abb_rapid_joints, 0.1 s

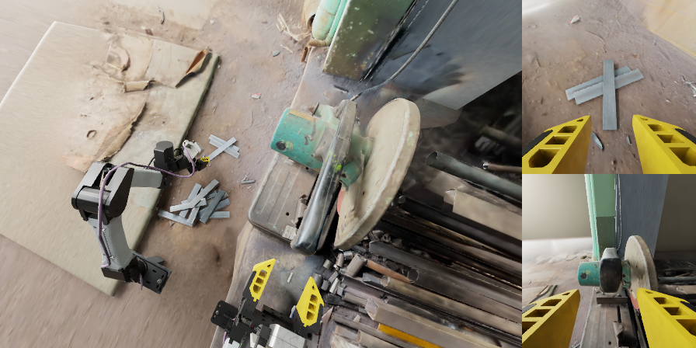R joints -1 42 67 -24 -2 0, 257 -202 597, 100 0 3, 0 -100 -1, 62. L joints 13 135 56 37 34 26, 479 220 73, 73 -39 -55, -47 -88 0, 43. Camera 302 -130 981, 22 10 -97, 42 -91 0
T_ROB_R: MoveAbsJ [-1.3,41.5,67.3,-24.1,-1.5,0.4], vmax, fine, tool0;
T_ROB_R: g_MoveTo 61.7;
T_ROB_L: MoveAbsJ [13.4,134.7,56.0,37.1,33.7,25.8], vmax, fine, tool0;
T_ROB_L: g_MoveTo 43.2;

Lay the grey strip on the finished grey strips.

Stop;
